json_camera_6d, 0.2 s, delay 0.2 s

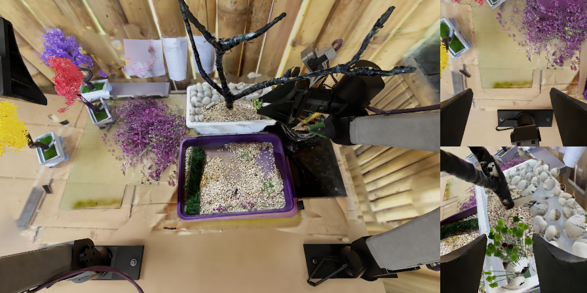R 113 -113 487, -97 -20 11, 22 -73 64, 51. L -347 -84 309, 0 -6 100, 100 0 0, 87. Camera 547, -1 -42 -91
{"right": {"position": [0.113, -0.113, 0.487], "rotation": [0.044, -0.652, -0.757, 0.222, -0.732, 0.644], "gripper": 0.051}, "left": {"position": [-0.347, -0.084, 0.309], "rotation": [-0.001, -0.998, -0.056, 1.000, -0.001, 0.002], "gripper": 0.087}}

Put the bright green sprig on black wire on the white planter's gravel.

{"right": {"position": [0.094, -0.125, 0.491], "rotation": [0.058, -0.649, -0.758, 0.244, -0.727, 0.641], "gripper": 0.011}, "left": {"position": [-0.347, -0.084, 0.309], "rotation": [0.000, -0.998, -0.057, 1.000, 0.000, 0.002], "gripper": 0.087}}
